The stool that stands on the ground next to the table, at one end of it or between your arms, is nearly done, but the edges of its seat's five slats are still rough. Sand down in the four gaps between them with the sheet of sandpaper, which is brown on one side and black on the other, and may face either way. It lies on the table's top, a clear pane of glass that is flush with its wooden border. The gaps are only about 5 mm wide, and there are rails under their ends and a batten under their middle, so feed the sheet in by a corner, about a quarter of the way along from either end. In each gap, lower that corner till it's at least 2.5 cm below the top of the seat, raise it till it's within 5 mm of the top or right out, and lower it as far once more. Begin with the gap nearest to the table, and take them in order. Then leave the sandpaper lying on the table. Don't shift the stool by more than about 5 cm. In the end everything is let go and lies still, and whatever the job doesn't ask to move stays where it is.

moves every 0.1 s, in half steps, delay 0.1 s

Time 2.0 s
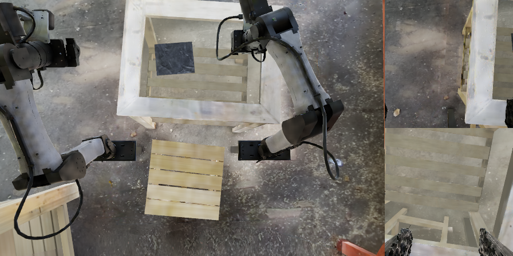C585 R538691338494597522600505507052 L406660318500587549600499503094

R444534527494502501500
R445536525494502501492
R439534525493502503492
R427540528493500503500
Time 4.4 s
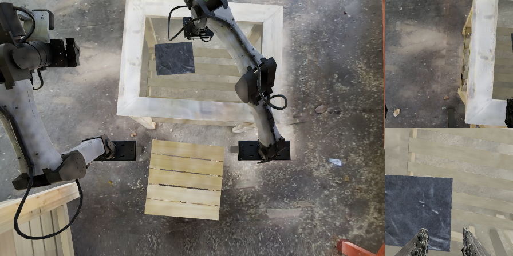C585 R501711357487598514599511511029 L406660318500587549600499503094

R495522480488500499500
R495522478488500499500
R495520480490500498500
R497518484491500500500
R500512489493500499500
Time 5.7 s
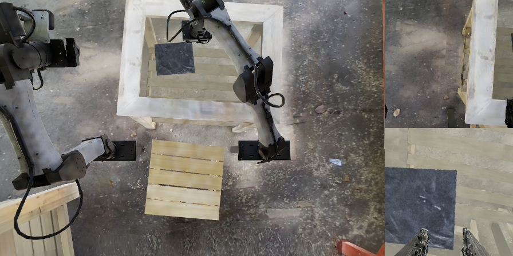C585 R500715355487599508599512510029 L406660318500587549600499503094

R501494502
R501494502
R501494502
R500502500499500498500
R499510498
R499528494496500495500
R500548491490500492500
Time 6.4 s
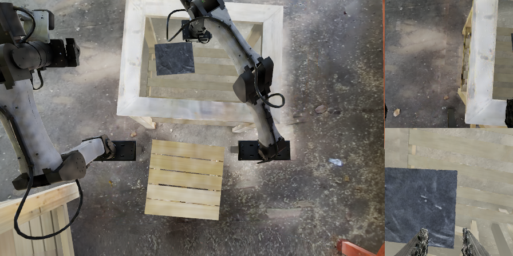C585 R500714355487599509599512510029 L406660318500587549600499503094

R500570489486500489500
R498588486484500488500
R499590483486500489500
R497578484489500490500
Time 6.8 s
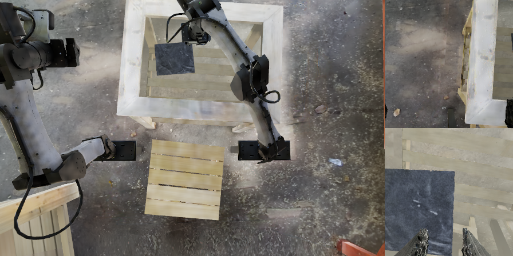C585 R500722354491600503599509509029 L406660318500587549600499503094

R495566489492500493500
R492562497
R493560499
R496560500
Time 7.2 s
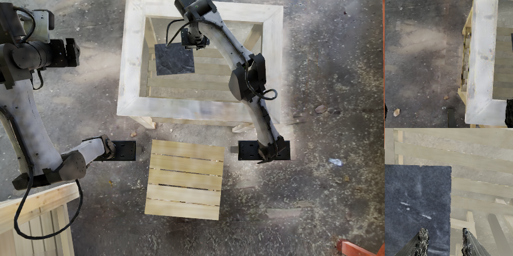C585 R500728352493600500599507509029 L406660318500587549600499503094

R494554501
R494550501
R492548501
R494548501
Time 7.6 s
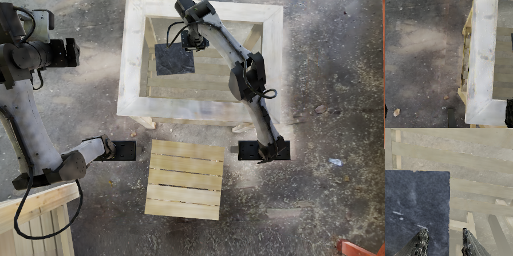C585 R501732352494600499599506509029 L406660318500587549600499503094

R494540501502498499494
R494538501500498500494
R495536498499498498493
R494528501
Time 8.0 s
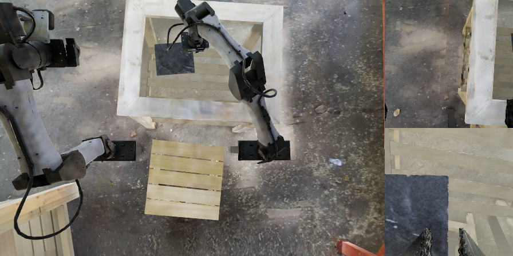C585 R500733352493600499599507509022 L406660318500587549600499503094

R495528498500498500494
R495528498
R495530498499498498494
R495522498
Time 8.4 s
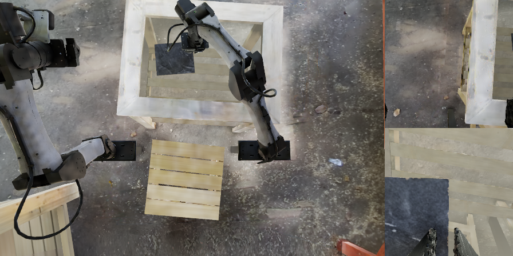C585 R500735352494600499599507509015 L406660318500587549600499503094

R496518500500498500494
R497516499
R500516496
R503516497
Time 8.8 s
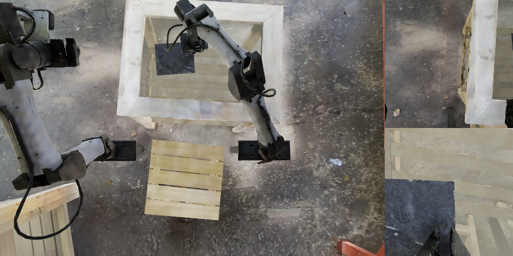C585 R500735352493600500599507509010 L406660318500587549600499503094

R503516497498500496490
R503514497498500496490
R503514497499500498492
R503514497499500498492
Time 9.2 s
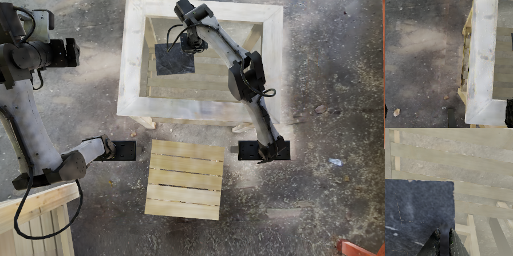C585 R500735352493600500599507509008 L406660318499587549600499503094

R503514497498500496492
R503514497
R503514497
R503514497
R503514497
R501514497
R501514497
R501514497
R503514497
R501514497
R503514497
R501514497
R501514497
R501514497
R501500497
R501488497499500498492
R501470497503500501492
R500452500
R500430500506500504492
R500408500510500507492
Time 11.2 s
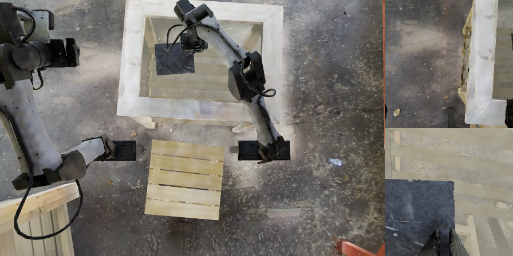C585 R499735353493600500599507509008 L406660318499587549600499503094

R502392499513500509492
R504372498518500512492
R504352498521500513492
R504348498520500511492
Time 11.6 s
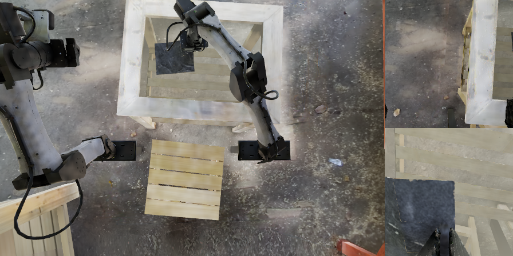C585 R499727353490599505599510510008 L406660318499587549600499503094

R504352498523500507492
R507356497524502505492
R510356493528502505492
R514354498534504502492
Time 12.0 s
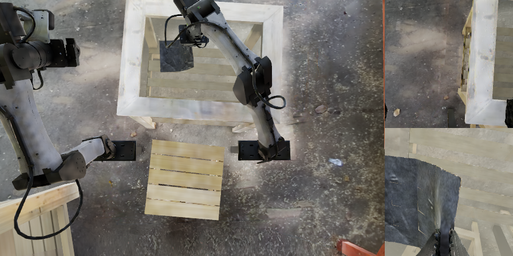C585 R497715353486598511598512512008 L406660318499587549600499503094

R519358503536506501492
R521376504537508499492
R523392503535508495492
R524398505535508495492
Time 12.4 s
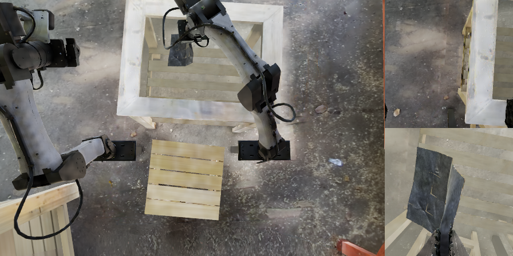C585 R497703351487597522599510513008 L406660318499587549600499503094

R518392512539508498492
R517388514539508500492
R516386517538508502492
R516390517538506502492
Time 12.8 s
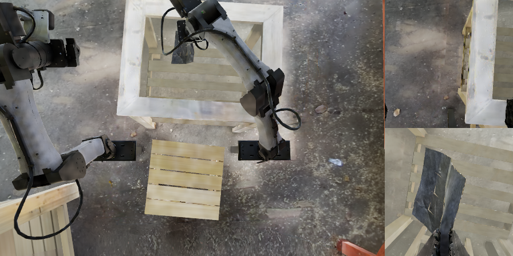C585 R497697351490594531599506515008 L406660318499587549600499503094

R517400514534506502492
R517408514530506504492
R518418512526506504492
R517426510524506505492
